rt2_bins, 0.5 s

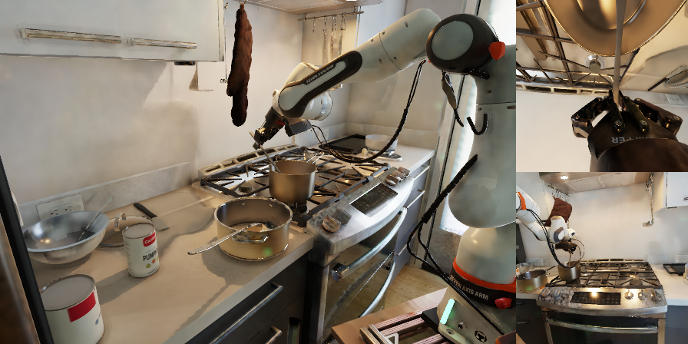R 657 313 211, 48 34 -81, -57 82 0, 16. Camera -367 687 481, 89 -33 -33, -34 -94 1

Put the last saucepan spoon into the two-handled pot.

0 131 129 196 127 128 128 254
